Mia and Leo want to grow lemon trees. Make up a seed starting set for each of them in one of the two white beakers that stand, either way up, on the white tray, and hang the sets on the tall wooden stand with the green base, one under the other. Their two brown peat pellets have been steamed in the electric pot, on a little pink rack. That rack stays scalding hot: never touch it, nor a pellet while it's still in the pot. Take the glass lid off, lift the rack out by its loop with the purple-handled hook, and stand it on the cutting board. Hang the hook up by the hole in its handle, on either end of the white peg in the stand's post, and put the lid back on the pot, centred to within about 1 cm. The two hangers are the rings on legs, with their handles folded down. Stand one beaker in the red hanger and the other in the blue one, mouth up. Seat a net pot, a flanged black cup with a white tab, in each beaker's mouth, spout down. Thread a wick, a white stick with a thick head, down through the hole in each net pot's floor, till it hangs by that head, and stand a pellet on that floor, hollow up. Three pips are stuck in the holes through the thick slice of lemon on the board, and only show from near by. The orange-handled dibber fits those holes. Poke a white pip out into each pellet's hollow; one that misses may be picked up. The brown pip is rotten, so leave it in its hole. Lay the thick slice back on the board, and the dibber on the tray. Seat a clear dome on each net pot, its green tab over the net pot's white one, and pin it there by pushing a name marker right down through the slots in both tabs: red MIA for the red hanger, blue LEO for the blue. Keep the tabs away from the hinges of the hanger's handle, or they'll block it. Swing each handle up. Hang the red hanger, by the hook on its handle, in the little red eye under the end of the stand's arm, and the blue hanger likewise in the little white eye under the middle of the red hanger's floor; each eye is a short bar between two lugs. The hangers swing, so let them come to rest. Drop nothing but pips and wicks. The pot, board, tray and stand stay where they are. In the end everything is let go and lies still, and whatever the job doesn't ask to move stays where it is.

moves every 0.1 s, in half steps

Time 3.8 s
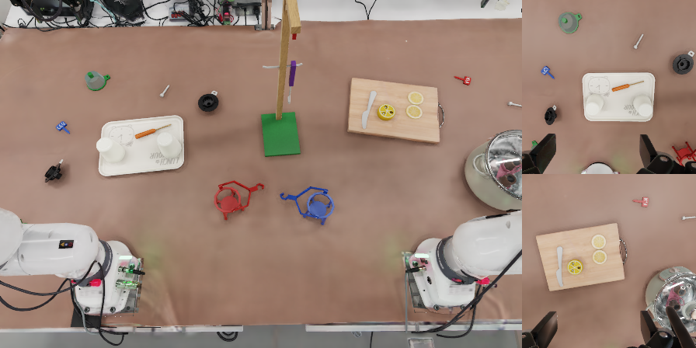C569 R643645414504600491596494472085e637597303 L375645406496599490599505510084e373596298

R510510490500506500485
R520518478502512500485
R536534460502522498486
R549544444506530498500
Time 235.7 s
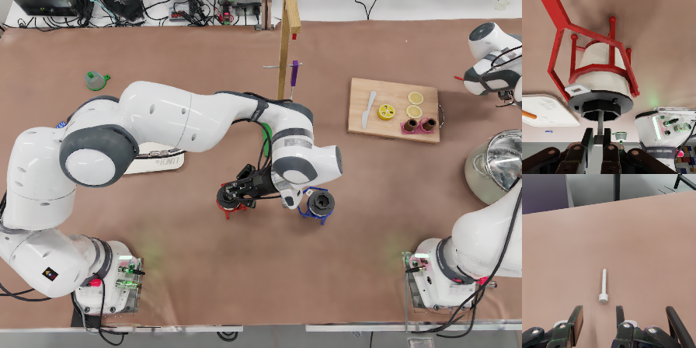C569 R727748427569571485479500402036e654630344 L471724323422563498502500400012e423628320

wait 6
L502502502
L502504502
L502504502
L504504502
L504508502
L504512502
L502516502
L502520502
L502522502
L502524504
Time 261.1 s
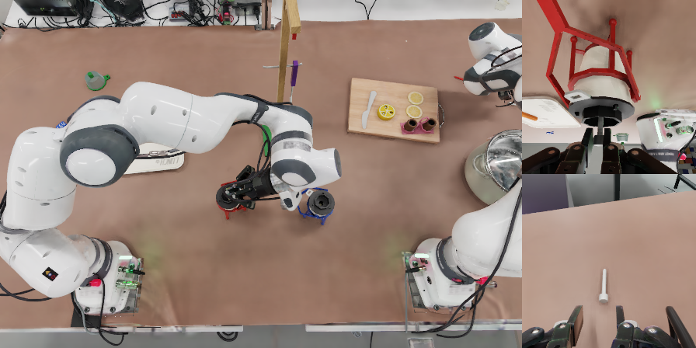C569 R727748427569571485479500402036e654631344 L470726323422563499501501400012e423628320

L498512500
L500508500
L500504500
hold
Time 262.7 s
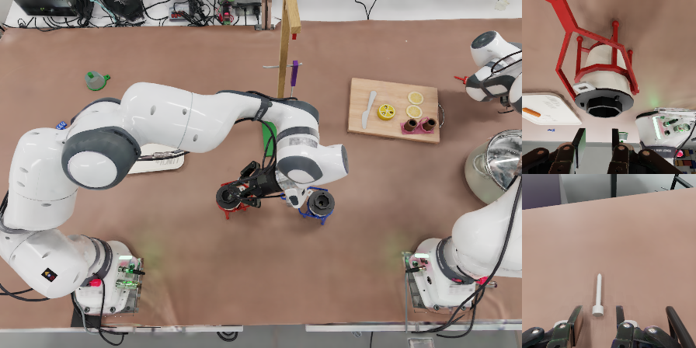C569 R734756424570570483478499403036e656636347 L474721324423563500502502400028e424629319

R516516506 L502458496
R518516506 L500464496
R520518504 L498468496
R518516506 L496470494
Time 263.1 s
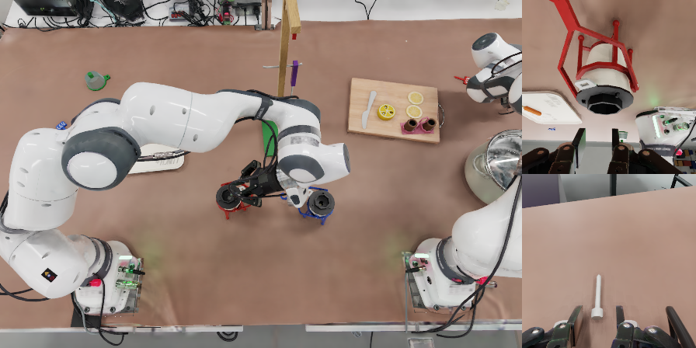C569 R735757424570570483477499403036e657637347 L474720324422563500502502400028e424629319

R514512506 L496470494
R510508508 L498474494
R508506508 L500480494
R508504508 L500490494
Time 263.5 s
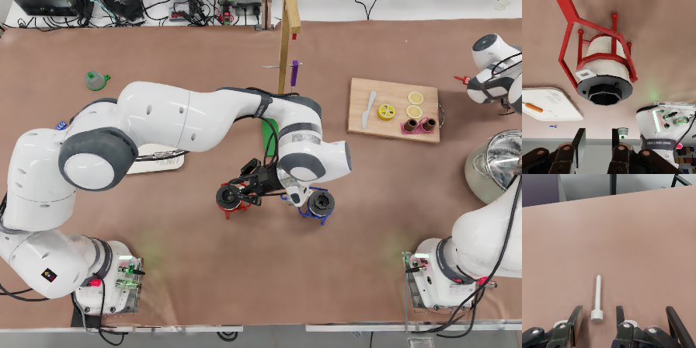C569 R736758424570570483478499403036e658638347 L474716324422563500501501400028e424628318

R506504508 L498498494
R506504504 L498502496
R502504502 L498504498
L498504500
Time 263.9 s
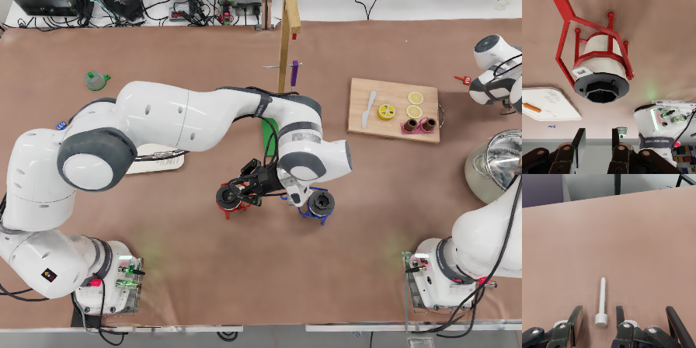C569 R737758425570570485480500402036e658638347 L474715323422563499501500400028e424627318

R496502500 L498504502
R494500500 L498504502
L498504500
L500504500
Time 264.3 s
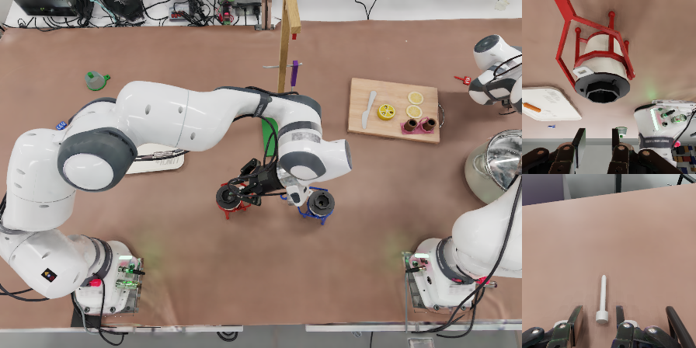C569 R737759425569571486480500402036e659638347 L474716323422563499502500400028e424627318

hold
R500498496
R500498496
R500498496
R500498496500502500464
R500498496500502500464
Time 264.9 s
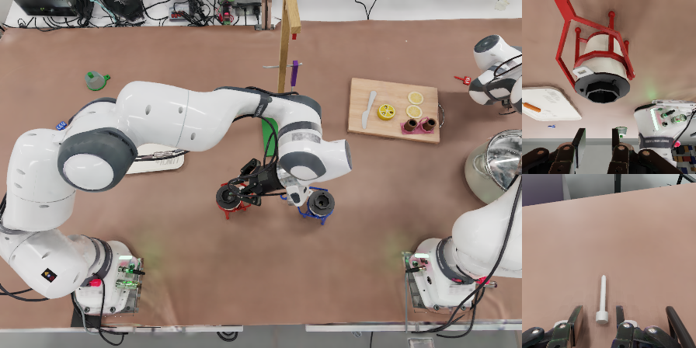C569 R737759425569571486479500402029e659638347 L474716323422562499502500400028e424627318

R500498496500502500464
R498498498500502500478
R498498498500502500488
R498498498498502500488
R498498498498502500488
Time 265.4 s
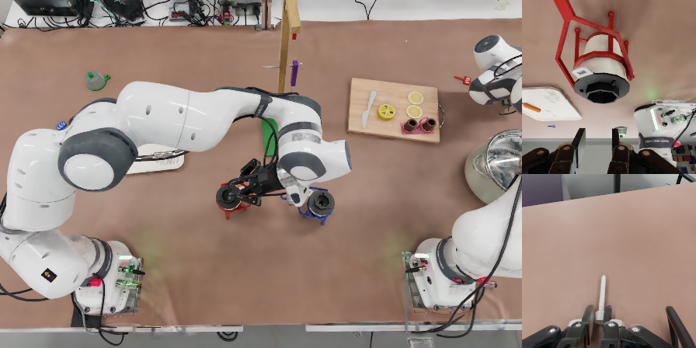C569 R737759425569571485479501402012e659638347 L474716323422562499502500400028e424627318

hold
hold
hold
hold
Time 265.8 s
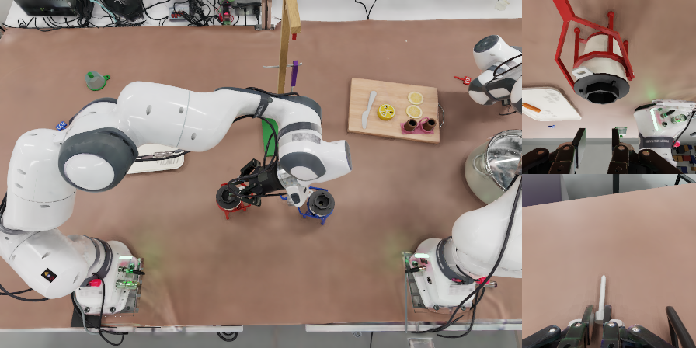C569 R737759425570570485479500402012e659638347 L474716323422562499502500400028e424628318

hold
hold
hold
hold
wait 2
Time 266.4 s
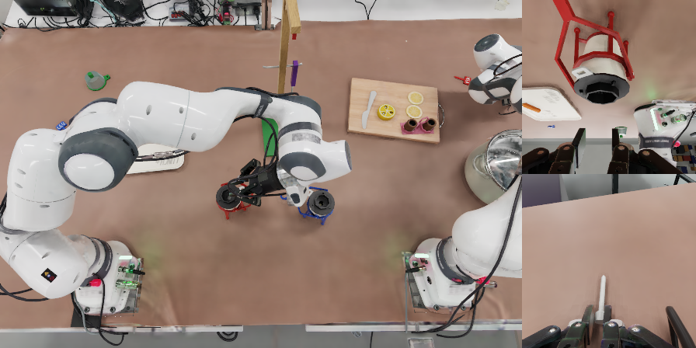C569 R737758425569570485478500402012e659638347 L474716323422562498502500400028e424627318

hold
R500484500 L490496510502496494500
R500466500 L480492518502492488500
R492440496496496502490 L462484534502486476500
R482416488492494504490 L440472545504480468500
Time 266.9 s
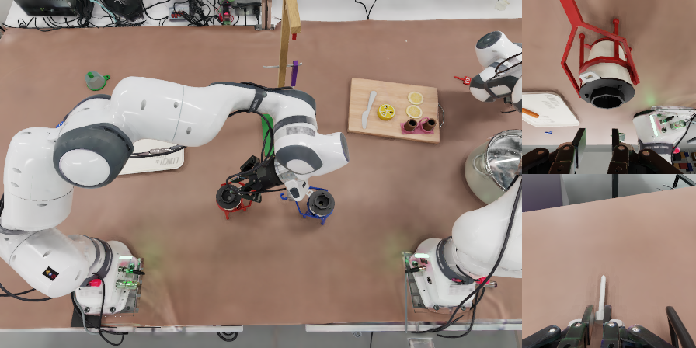C569 R737755426569570484478500402012e658636346 L474717326426567495506499400028e420625319

R460408476486490508490 L424464547506480466500
R442412461482488512490 L416460547508482468500
R432420451478486512490 L416462539510484470500
R425430443478486514490 L420470531512486472500
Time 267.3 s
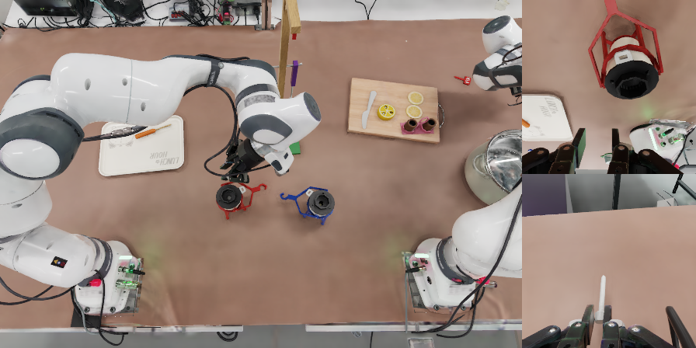C569 R731742424567572482483491402012e656628341 L467712335440579487518498402028e404612318

R423436439476486514490 L424474527512486474500
R421440437476486514490 L426476527512488474500
R439454447482488510490 L436480519510490482500
R436456449484488510490 L436480521512490482500
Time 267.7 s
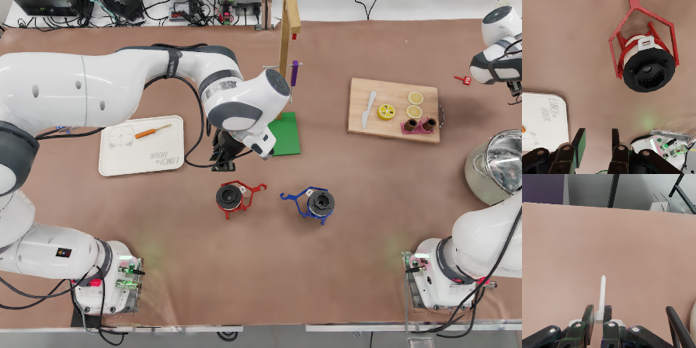C569 R720734418563574478489480403012e652619335 L460709340453587486525498403028e393602307

R433458445482486512490 L438482521512488480500
R425456441480484514490 L438482527514488478500
R438462451484488510490 L440482523514490484500
R436460449484488510490 L438480527516488484500
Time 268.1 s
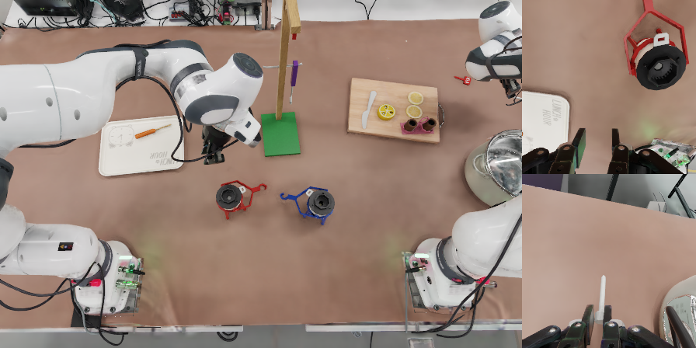C569 R710729413560576474496470405012e649614330 L455707344464592485531497405028e389597295

R433462447482486512490 L438480527516488482500
R425460443480484514490 L434480533516486478500
R438466451486486510490 L438482527514488484500
R436466449486486510490 L436482529516486484500
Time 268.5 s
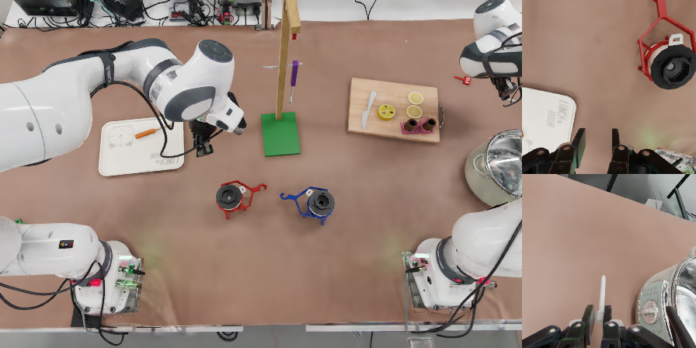C569 R700724407557577471504462408012e646609326 L449705349474596487537497407028e387594282

R433468445486486512490 L440482529516486482500
R425466441482486514490 L438482533518484478500
R440470451486488512490 L444484525514488482500
R438470451486486512490 L442484523516488484500
